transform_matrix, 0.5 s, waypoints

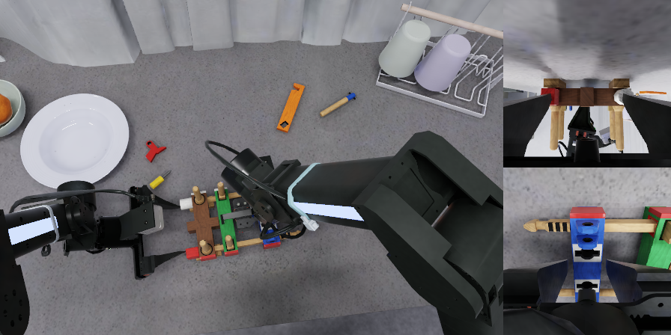R 337 -82 32, 17 -1 -99, 10 100 1, 48. L 358 94 31, -9 -86 -51, 99 -10 0, 88. Camera 157 6 756, 36 -11 -92, -29 -96 1
right matrix: -0.981 0.099 0.167 0.337 0.099 0.995 -0.011 -0.082 -0.167 0.006 -0.986 0.032; gripper: 0.048
left matrix: 0.051 0.995 -0.087 0.358 0.504 -0.101 -0.858 0.094 -0.862 0.000 -0.507 0.031; gripper: 0.088

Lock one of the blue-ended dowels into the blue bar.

right matrix: -0.966 0.185 0.182 0.353 0.181 0.983 -0.043 -0.089 -0.186 -0.009 -0.982 0.078; gripper: 0.036
left matrix: 0.050 0.995 -0.088 0.358 0.504 -0.101 -0.858 0.094 -0.862 -0.001 -0.507 0.031; gripper: 0.090
